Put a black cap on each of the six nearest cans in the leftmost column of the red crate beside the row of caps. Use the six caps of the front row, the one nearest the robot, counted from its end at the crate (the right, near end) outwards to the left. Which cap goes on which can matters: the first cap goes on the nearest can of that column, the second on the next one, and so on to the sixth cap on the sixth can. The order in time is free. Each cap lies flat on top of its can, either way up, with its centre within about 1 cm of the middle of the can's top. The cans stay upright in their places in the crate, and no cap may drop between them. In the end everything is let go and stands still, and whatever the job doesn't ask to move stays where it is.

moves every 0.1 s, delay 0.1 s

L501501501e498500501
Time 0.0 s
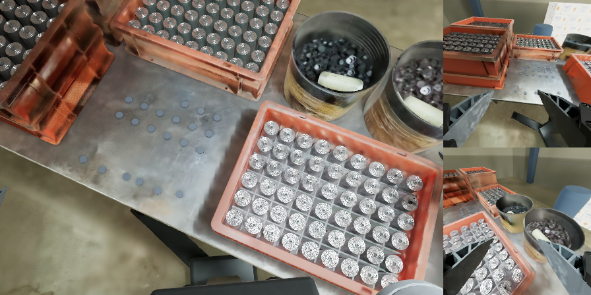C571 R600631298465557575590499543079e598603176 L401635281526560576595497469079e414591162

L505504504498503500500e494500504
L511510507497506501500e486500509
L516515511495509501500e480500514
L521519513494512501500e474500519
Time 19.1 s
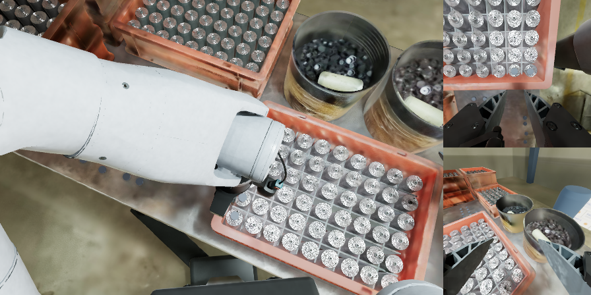C571 R600631298465557575590499543079e598603176 L501660287501600502460502408030e447541273

L445538541504496498500e469520511
L427549534502497499500e464526511
L415556518e462529509
L412558499497498502500e463530506
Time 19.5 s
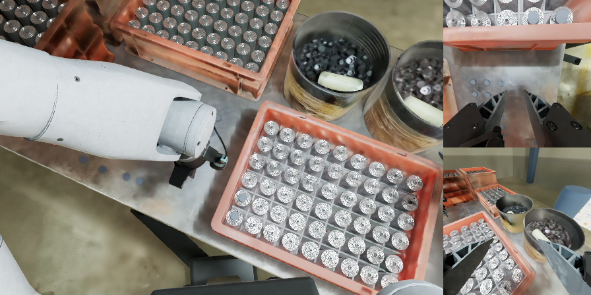C571 R600631298465557575590499543079e598603176 L476678302504600507461508408030e436549277

L418553482494499503500e468528504
L435542475494500503500e475523501
L459526480496500502500e484514500
L484511490e493506500
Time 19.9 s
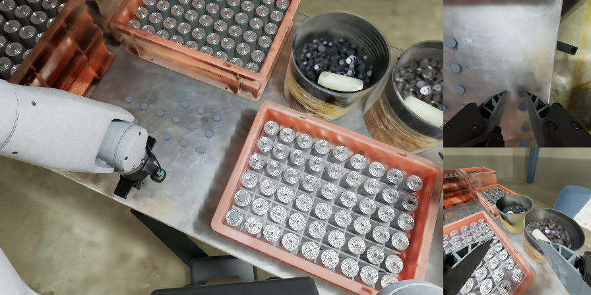C571 R600631298465557575590499543079e598603176 L449695296500600500460500408030e426558278

L496502499
hold
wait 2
L500505501
L501510501
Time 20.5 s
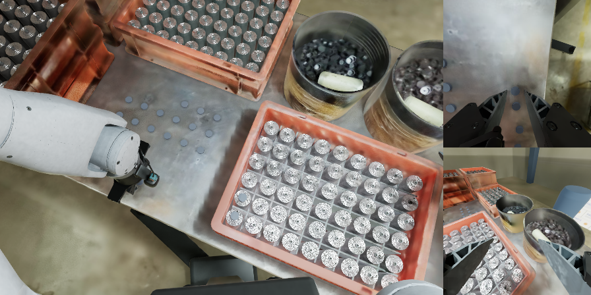C571 R600631298465557575590499543079e598603176 L448696296500600500461500408030e424559279

L501510500
L501506500
L501503501500500500480
L501501501500500500480
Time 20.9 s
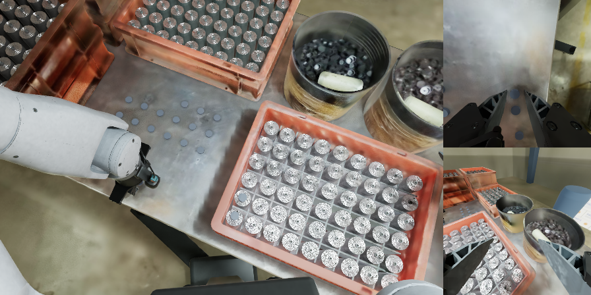C571 R600631298465557575590499543079e598603176 L448699296500600500461500408022e425561280

L501500501500500500489
L502500501500500500495
L501500501500500500494
L501500500500500500494
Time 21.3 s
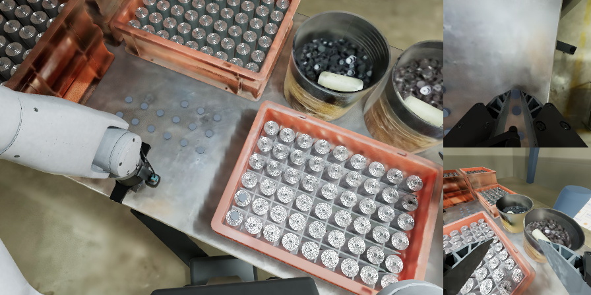C571 R600631298465557575590499543079e598603176 L449699296500600500461500408016e425561280

L500493499500500500504
L500486499
L503470501
L506458501
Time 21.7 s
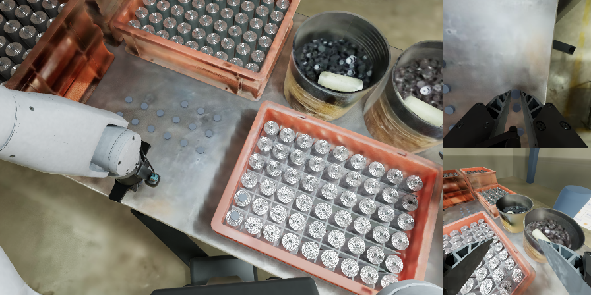C571 R600631298465557575590499543079e598603176 L449693295500600499461499408016e425556277

L515451502
L522449502
L531455503
L537461503
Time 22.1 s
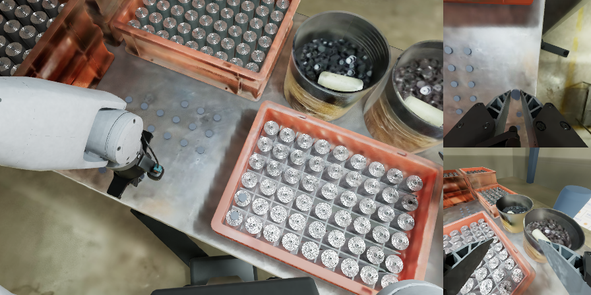C571 R600631298465557575590499543079e598603176 L457674295500600499462499407016e426545269

L539468501
L538472501
L523484501
L508495502
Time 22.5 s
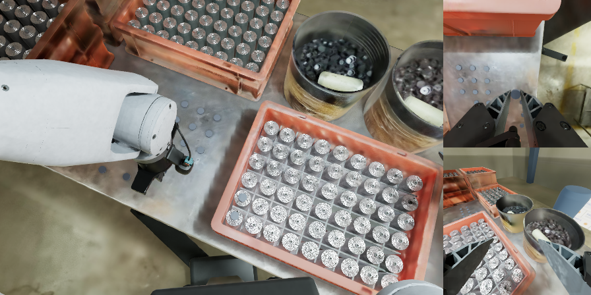C571 R600631298465557575590499543079e598603176 L471664294500600500461500408016e431539266

hold
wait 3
L509499505501500501500e508500505
L536498515503500502500e528503517
L573498518503500502500e551509528
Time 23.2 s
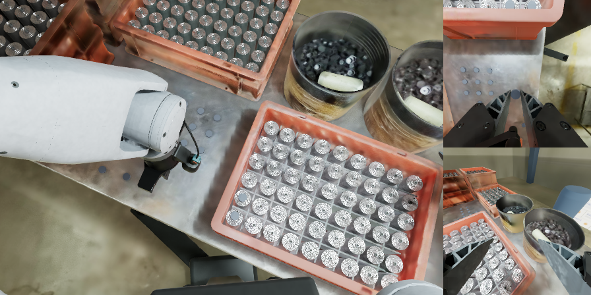C571 R600631298465557575590499543079e598603176 L476663297498600502463501407016e438540269

L601501504501502500500e564517531
L605503484498503497500e561520526
L576503477497503497500e542516515
L534501488e519508506
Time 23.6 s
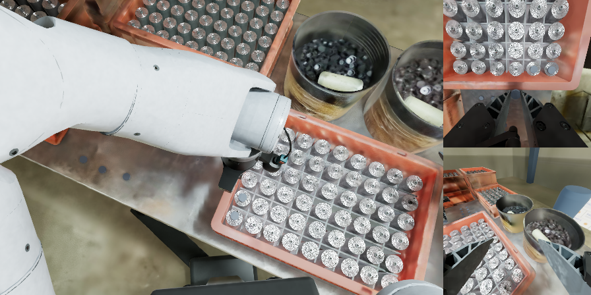C571 R600631298465557575590499543079e598603176 L512664293500600500462500408016e456545277

L508500497
hold
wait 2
L501506501
L501512500
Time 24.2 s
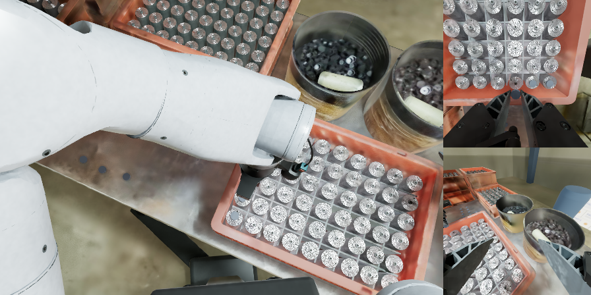C571 R600631298465557575590499543079e598603176 L514664292500600500461501408016e460547278

L500515499
L499515499
L499514500
L499514499
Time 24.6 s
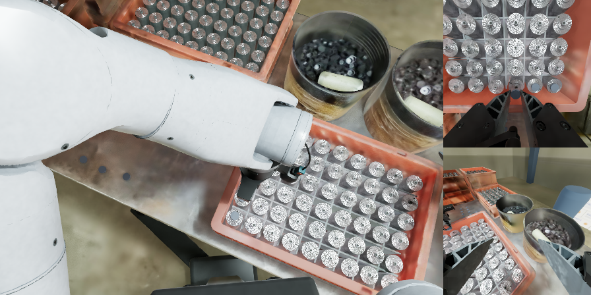C571 R600631298465557575590499543079e598603176 L514670292500600500461500408016e461550280

L500513500
L500512500
L500509500
L499506500
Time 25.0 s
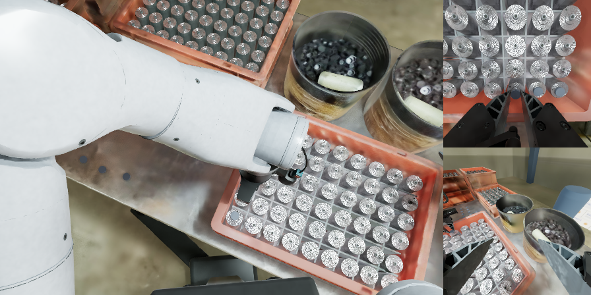C571 R600631298465557575590499543079e598603176 L514674292500600500461500408016e462553282

L499503500500500500514
L500502501500500500508
L500501500
hold
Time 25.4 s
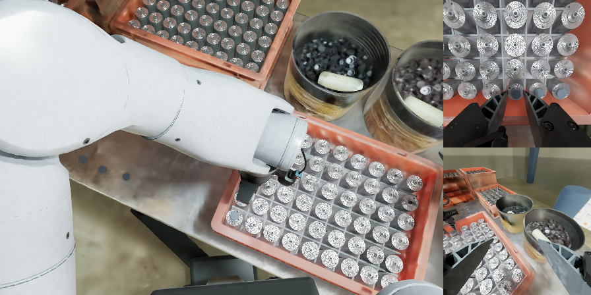C571 R600631298465557575590499543079e598603176 L514675292500600500461500408025e463553282

hold
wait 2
L500494500
L500488500
L500475501
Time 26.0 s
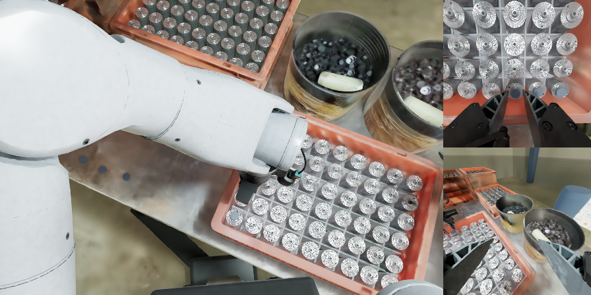C571 R600631298465557575590499543079e598603176 L514673292500600500461500408025e462551281

L500465501
L490468503501500500506
L480475503501500500506
L484487502
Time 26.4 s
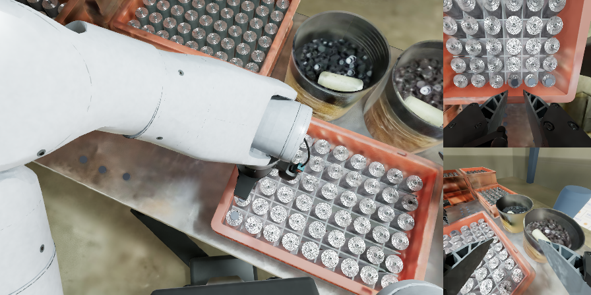C571 R600631298465557575590499543079e598603176 L512663292500600500461500408028e459545277

L494495502
hold
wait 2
L493502507501500499500e494501501
L475510523503499499500e483505503
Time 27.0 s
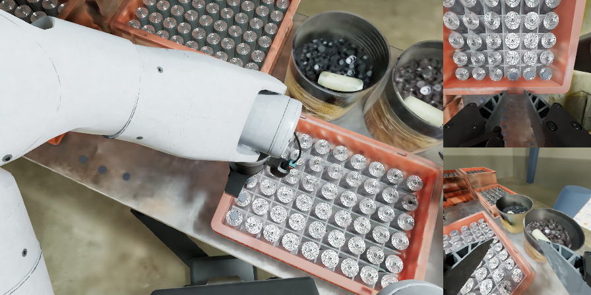C571 R600631298465557575590499543079e598603176 L508661293500600501460501408030e453544276

L449522539505497499500e470510505
L423535542505497500500e458516506
L402546531503497501500e450521504
L393554508499497501500e447525500
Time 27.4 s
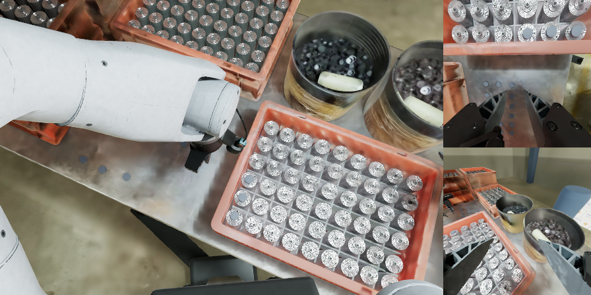C571 R600631298465557575590499543079e598603176 L481673311501600509461509408030e440549277

L395556483496498501500e449526496
L408552464493499501500e455525493
L430541457492499500500e465521492
L459526468494499500500e479513494
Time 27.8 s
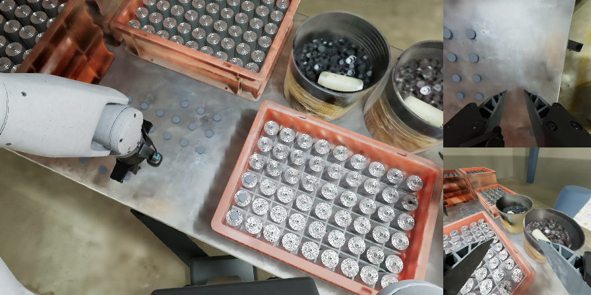C571 R600631298465557575590499543079e598603176 L444693302500600502460502408030e423557277

L484511485e492506498
L497503497
hold
hold
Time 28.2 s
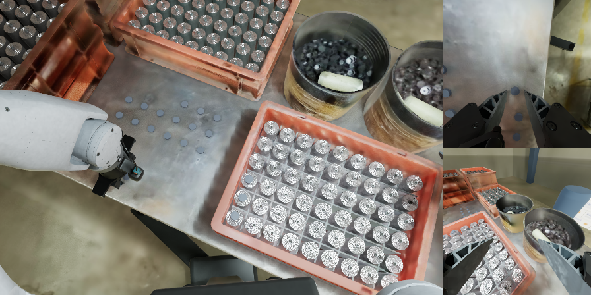C571 R600631298465557575590499543079e598603176 L440695299500600500461500408030e420560276

hold
L501505501
L501510501
L501509501
L501506501
L501502502501500500480
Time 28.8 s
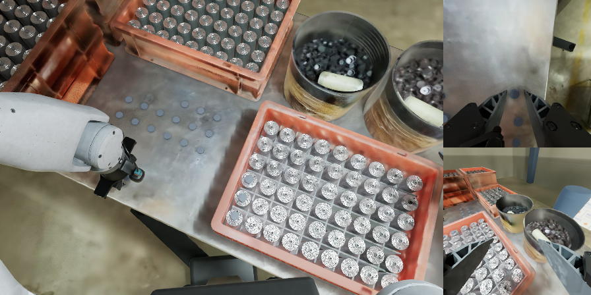C571 R600631298465557575590499543079e598603176 L440699299500600499461499408030e420562277

L501501501501500500480
L501500501500500500489
L501500500500500500495
L501500501500500500495
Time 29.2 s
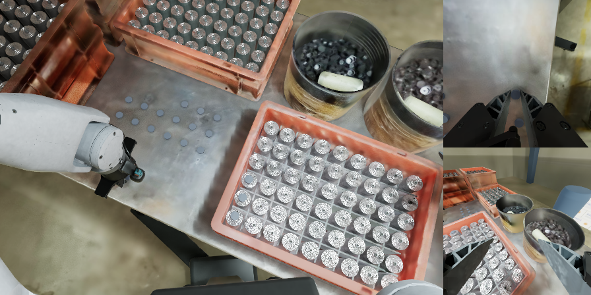C571 R600631298465557575590499543079e598603176 L440699299500600500461500408016e420562277

L501500501500500500494
L501493500500500500504
L500486500
L503469501
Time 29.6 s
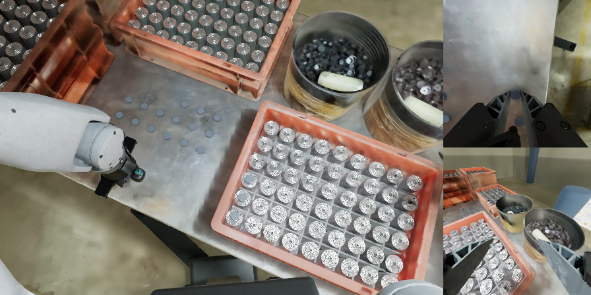C571 R600631298465557575590499543079e598603176 L441696299500600500461500408016e420559275

L505457501
L514451504
L521450505
L531455506
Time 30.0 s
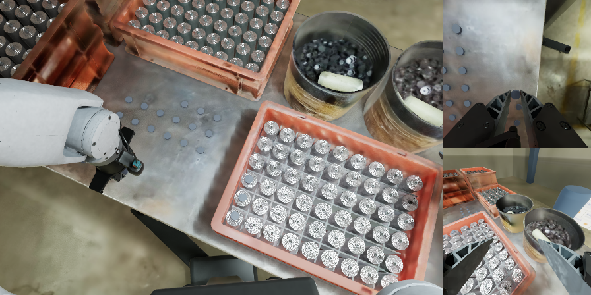C571 R600631298465557575590499543079e598603176 L446679298500600499462499408016e421548269

L537460507
L539468505
L537472505
L522484503
